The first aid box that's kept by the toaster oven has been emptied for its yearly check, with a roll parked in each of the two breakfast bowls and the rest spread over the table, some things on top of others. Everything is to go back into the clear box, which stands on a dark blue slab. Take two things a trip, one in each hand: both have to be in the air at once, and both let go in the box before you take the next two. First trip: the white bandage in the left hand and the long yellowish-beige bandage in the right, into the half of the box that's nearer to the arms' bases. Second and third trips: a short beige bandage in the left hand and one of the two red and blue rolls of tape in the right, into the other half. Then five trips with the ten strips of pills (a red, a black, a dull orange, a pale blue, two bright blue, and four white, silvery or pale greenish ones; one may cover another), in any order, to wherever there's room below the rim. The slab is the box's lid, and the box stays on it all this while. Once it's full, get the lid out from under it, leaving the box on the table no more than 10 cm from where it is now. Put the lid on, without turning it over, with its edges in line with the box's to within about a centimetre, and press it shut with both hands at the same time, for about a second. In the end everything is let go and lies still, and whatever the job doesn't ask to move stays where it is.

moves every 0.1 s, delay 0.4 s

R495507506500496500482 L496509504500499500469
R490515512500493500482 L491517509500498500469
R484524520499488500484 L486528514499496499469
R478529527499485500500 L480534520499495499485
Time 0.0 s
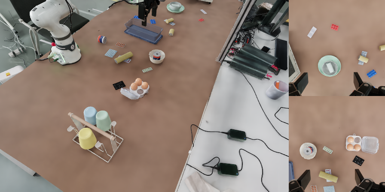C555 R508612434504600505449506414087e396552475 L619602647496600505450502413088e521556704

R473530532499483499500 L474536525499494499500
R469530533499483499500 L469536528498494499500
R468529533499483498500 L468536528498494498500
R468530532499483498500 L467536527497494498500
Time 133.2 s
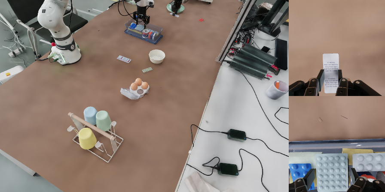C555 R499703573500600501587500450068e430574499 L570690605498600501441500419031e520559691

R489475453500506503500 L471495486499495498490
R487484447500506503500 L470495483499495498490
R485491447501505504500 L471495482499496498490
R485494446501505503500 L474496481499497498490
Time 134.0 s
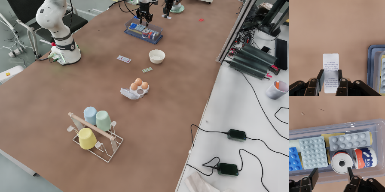C555 R505691557502600498581498442061e422566494 L551689593499600501450500414031e516559687

R490494449501506501500 L471501472
R490494448501506501500 L469502470
R490494448502506501500 L469502469
R490494450502506501500 L470501470
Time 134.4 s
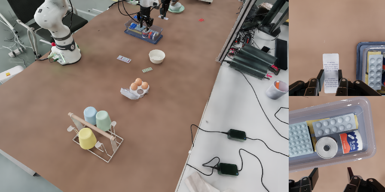C555 R506691543501600499577499436061e419564489 L544688587500600499451499413031e514560685

R490494449502506501500 L471505470
R490495449502507501500 L471509471
R490495452502506500500 L472512472
R490495451502506500500 L477517477
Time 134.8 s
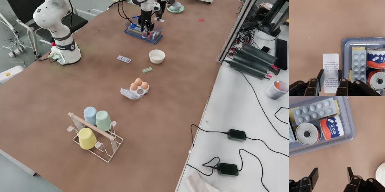C555 R508691529500600498572499431061e417562486 L535688578500600499451499413031e514562680

R490494451502506500500 L482521482
R490494453502506501500 L487523487
R490494452502507500500 L493523491
R491495452502507500500 L496521493
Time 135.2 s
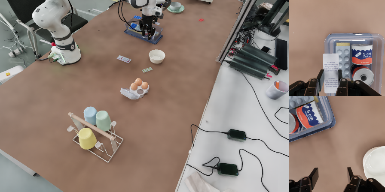C555 R509691515500600498567499426061e415560483 L526690569500600499451499413031e514566674

R490495454502507500500 L499518495
R490495454502506500500 L500512496
R491494454503506500500 L500506497
R491494457503506500500 L500501497
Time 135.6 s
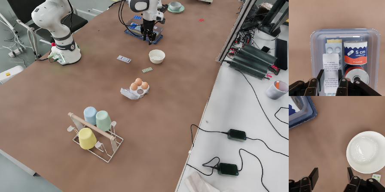C555 R511690500500600498562498421061e414560480 L521697566499600501451500413031e515570669

R492495456503507500500 L500499498
R494496456503507500500 L500499498
R495496458503506500500
R497505460503505500500
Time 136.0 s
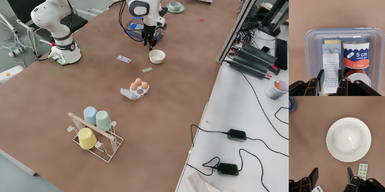C555 R512691486500600497556498417061e413560477 L521701565498600501451500413031e516573667

R499513464504505500500 L501498501
R500519469504504500500 L501498502
R500517481504502501500 L502498502
R500520488504501501500 L501498502
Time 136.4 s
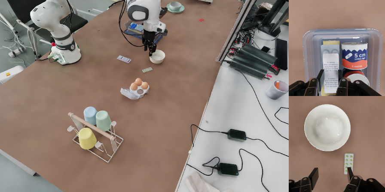C555 R512691471500600497550497413061e413560474 L521701564500600500451500413031e515573666

R500520493503500500500e509509486 L500498502
R500519494 L500498502
R498518494 L500498502
R498513495 L500498502
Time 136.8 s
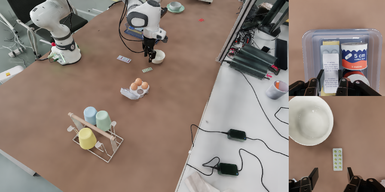C555 R512695462500600497546498411061e415562470 L521701564500600500451500413031e515573666

R498510497 L500498503
R498508498 L499499503
R498508499 L499500503
R498508498 L499501504
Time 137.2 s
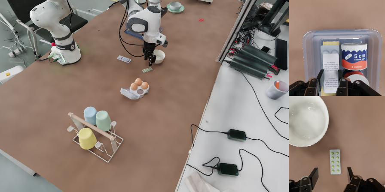C555 R512701460500600498545499411061e418564468 L521701564500600500451500413031e515573666

R498509498 L499501503
R498507497 L499500503
R497505497
R497502497
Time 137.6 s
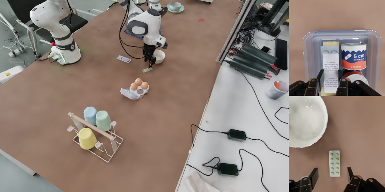C555 R513704460500600499546499411061e419566467 L521700564500600500451500413031e515572666

R497500496
R497499496
R497499496
R497499497
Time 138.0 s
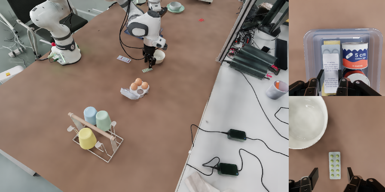C555 R513706460500600499546499411061e420567466 L521700565500600500451500413031e514572667

R497499500
R497500502
R497500503
R497500503
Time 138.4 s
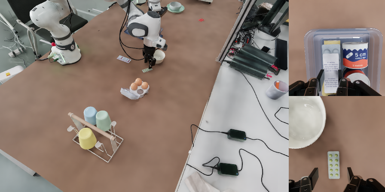C555 R513706459500600499546499411061e420567466 L521700565500600500451500413031e514572667

R497501502
R497500501
R498500500
hold
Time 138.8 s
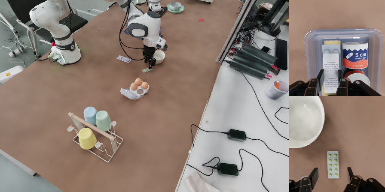C555 R513706459500600500546500411061e420567465 L521700565500600500451500413031e514572667

hold
hold
hold
hold
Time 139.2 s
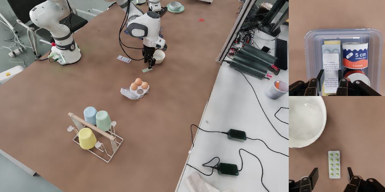C555 R512706459500600500546500411061e420567465 L521700565500600500451500413031e514572667

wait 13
R500509499 L500501499500500501514
R500517499 L500501499500500501510
R500523499 L501490500500501501540
R502528499 L501479500500501501536
R504528499 L509469505501507500528
R505527500 L517461510501512500517
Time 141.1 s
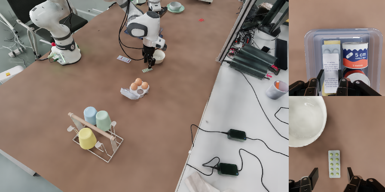C555 R512706459500600499546500411061e420567465 L521700565500600500451500413032e515572667

R506520500 L528465517501517500500
R507514500 L536474522500518501500
R508510500 L539486527500519501500
R508507500 L538494530500519502500
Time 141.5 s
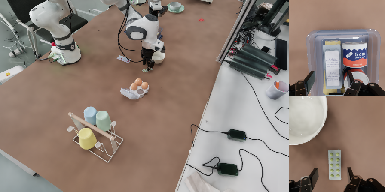C555 R510711459500600500547500412061e421568464 L522697565500600500449500414068e515571668

R508507499 L536497531500519502500
R508507500 L535496528500520502500
R507506500 L535494527499520501500
R506505500 L535493526498520501500
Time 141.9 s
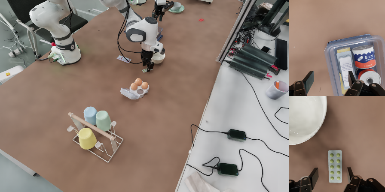C555 R510714459500600500547500412061e423569463 L534690570501600500434501425070e517567674

R503502500 L536493526498519501500
R501500499 L536493526498519501500
L536493525498519501500
R498498499 L536494525498520501500
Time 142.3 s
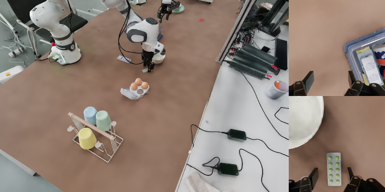C555 R512715459500600500546500411061e424570464 L547691578500600502421502439070e521566678

R498498500 L535494524498520501500
R498498500 L535494524498520501500
R498498500 L536494524498519501500
R498498500 L536493524498519500500
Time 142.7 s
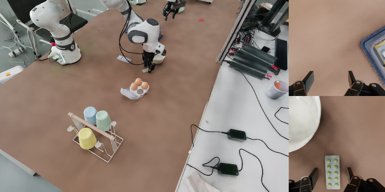C555 R513716459500600500546500411061e425572463 L561691587500600502410501457070e524565683

R498498500 L536493523498519500500
R498498500 L536493523498520500500
R498498500 L537493523498520500500
R498498500 L539493522498520500500
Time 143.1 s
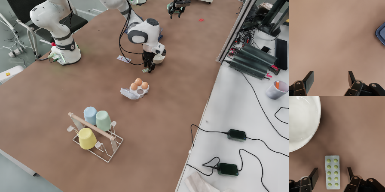C555 R513716459500600500546500411061e425572463 L572691593500600502404501473070e527565686

R498498500 L540493521498520500500
R498498500 L541493520498520500500
R498498500 L542494518498520500500
R497499500 L542495517498520500500
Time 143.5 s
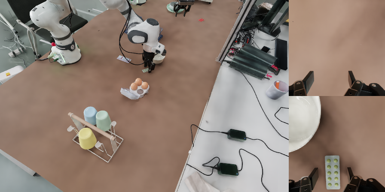C555 R513716459500600500546500411061e425571463 L586691603500600502400500494070e531565689

R497499500 L543496516498520501500
R497500500 L544498516499520501500
R497500500 L545500515499520501500
R497500500 L545502515500520501500
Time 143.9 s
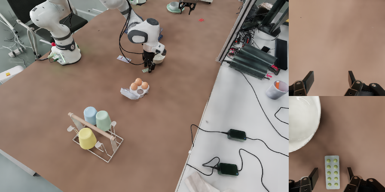C555 R513716459500600500546499411061e425571463 L596690610500600502401500511070e533565693

L546503515500520501500
L547503516500520501500
L548503517500520501500
L549504518501521501500
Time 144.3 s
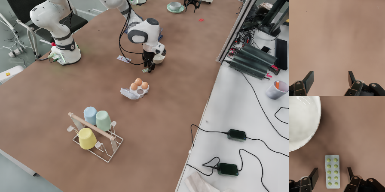C555 R512716459500600499546500411061e425571463 L609689618501600500405501531070e537566696

L549507518501521500500
L549510517501521500500
L547518516500521500500
L545523515500521500500
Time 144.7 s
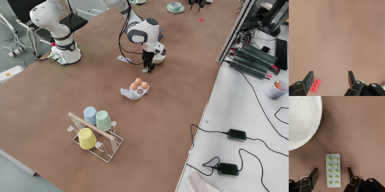C555 R512716459500600499546500411061e425571463 L620689624500600500411500546070e542569698

L541532513501521500500
L538537511501520500500
L531540506501515500500
L525539502500510500500
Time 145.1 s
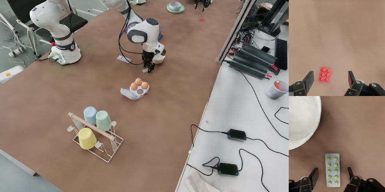C555 R512716459500600499546500411061e425571463 L632691631500600500422500563070e548573700

L521535500500506499500
L518530499500504498500
L516524499500503498500
L515520499501503498500
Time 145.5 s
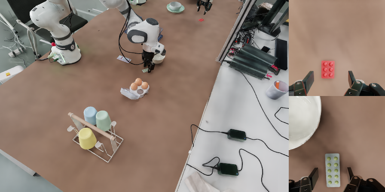C555 R512716459500600499546500411061e425571463 L640701636499600500433499574070e555581702

L514516499501503498500
L514513499501503498500
L513513499501503497500
L512513499501503497500
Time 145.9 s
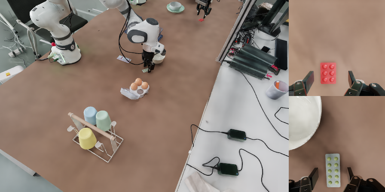C555 R512716459500600499546500411061e425571463 L642709636498600499434499575070e559586701

L512514499501503497500
L511514499501503498500
L511511498502503498500
L511509498502503497500
